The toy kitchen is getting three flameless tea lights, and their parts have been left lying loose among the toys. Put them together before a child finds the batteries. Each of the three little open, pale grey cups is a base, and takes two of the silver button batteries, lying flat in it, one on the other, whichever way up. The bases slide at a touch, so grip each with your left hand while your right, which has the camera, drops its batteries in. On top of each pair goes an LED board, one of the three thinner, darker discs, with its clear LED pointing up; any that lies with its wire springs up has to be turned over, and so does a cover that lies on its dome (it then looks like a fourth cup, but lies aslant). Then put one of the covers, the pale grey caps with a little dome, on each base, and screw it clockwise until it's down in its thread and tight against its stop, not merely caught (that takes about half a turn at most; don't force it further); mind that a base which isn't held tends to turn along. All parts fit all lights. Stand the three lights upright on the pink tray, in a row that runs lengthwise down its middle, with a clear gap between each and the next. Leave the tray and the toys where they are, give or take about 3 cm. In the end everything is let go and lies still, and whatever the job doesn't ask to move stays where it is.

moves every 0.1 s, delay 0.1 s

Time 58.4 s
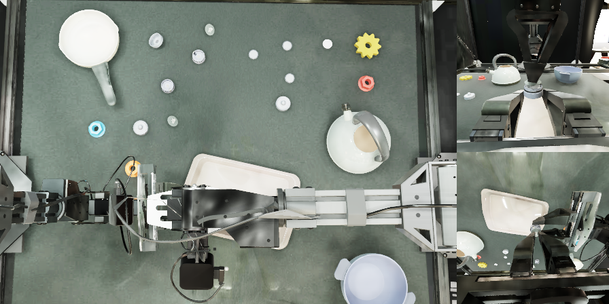C584 R497683250500600500400500499003 L499688249600492503497501600024

R500498500
R499498500
R499497500
R500498499
hold
R500498497
R499497496
R500498496
R499497497
R499498499
R499498500
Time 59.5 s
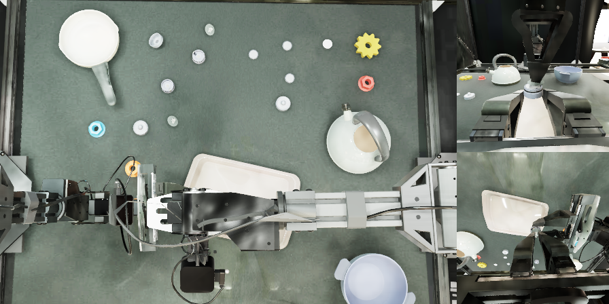C584 R497683249500600499400500499003 L499688249600492503497501600024

R499498500
R499498500
R499498500
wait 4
R501500498
R501501497
R501500497
hold
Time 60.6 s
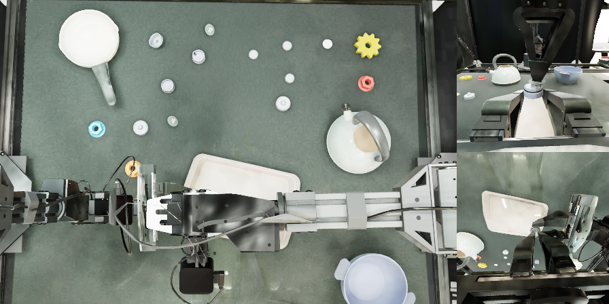C584 R497682248499600499400499499003 L499688249600492503497501600024

hold
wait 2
R502500500499500499515
R502501500500500499515
R501500501500500500511
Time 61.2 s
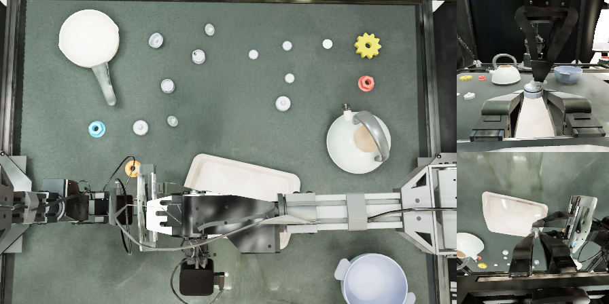C584 R497682248499600499400499499010 L499688249600492503497501600024

hold
hold
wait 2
R500480501
R500461501
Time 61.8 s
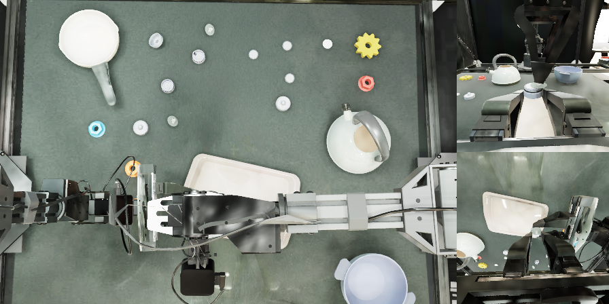C584 R498682248500600499400500499016 L499688249600492503497501600024

R508464512
R516478524
R519491530
R520504534
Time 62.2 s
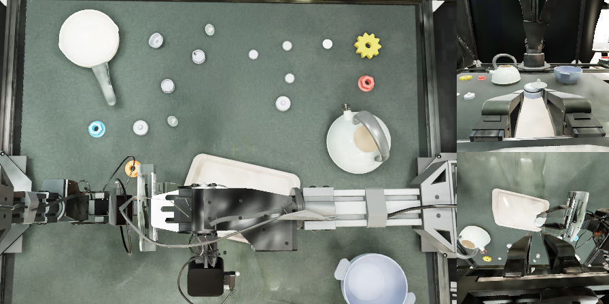C584 R501672251500600499400499498016 L499688249600492503497501600024

R521514533
R522518533
R517515526
R517515527
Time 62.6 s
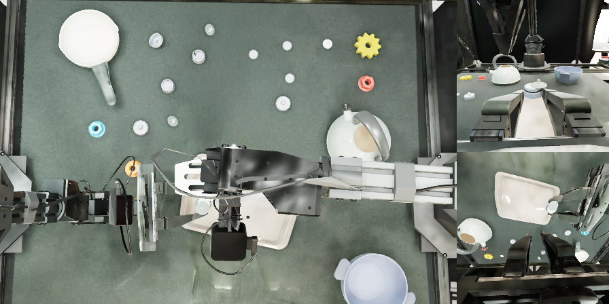C584 R508675262499600499400499499016 L499688249600492503497501600024

R519518528
R522520532
R518517527
R518517526
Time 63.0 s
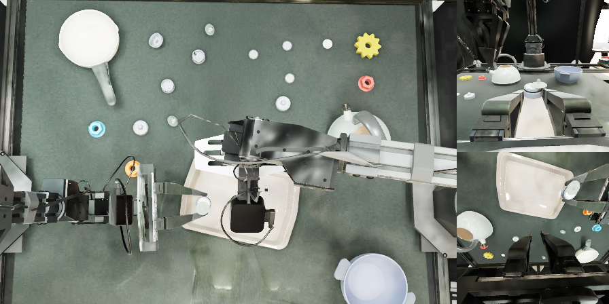C584 R515680271499600499400499499016 L499688249600492503497501600024

R520518528
R522520531
R518517525
R518518525
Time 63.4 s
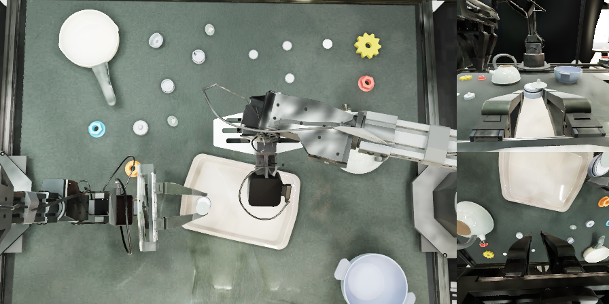C584 R521685280499600499400499499016 L499688249600492503497501600024

R520520527
R523522532
R519517527
R519518526
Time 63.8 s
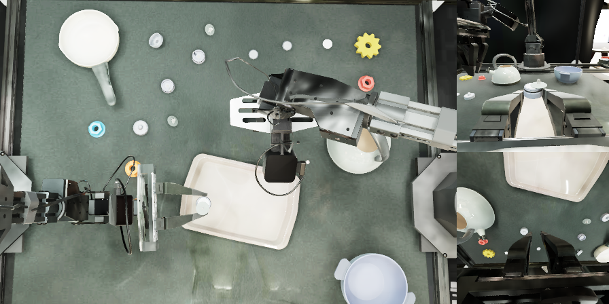C584 R528690289499600499400499499016 L499688249600492503497501600024

R519519524
R519520524
R518518522
R512513515
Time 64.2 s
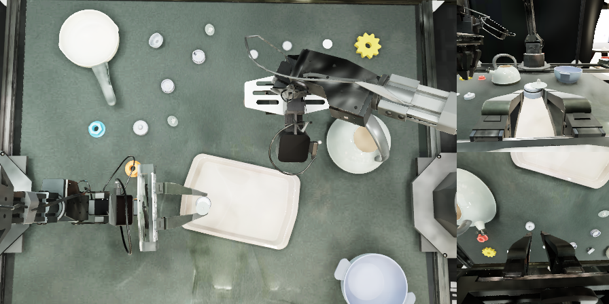C584 R534695297498600500400498499016 L499688249600492503497501600024

R508515509
R505518505
R505519504
R505519503
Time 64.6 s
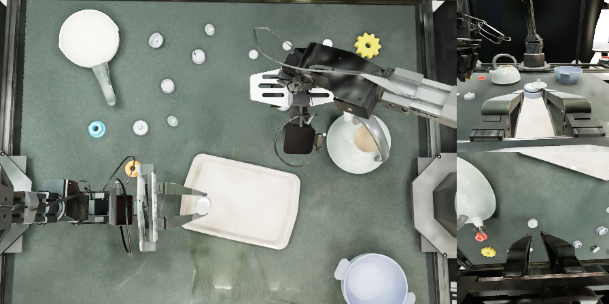C584 R535697300497600500400497499016 L499688249600492503497501600024

R506519503499500497500
R506520502498500497500
R505519503498500497500
R505519503498500497500
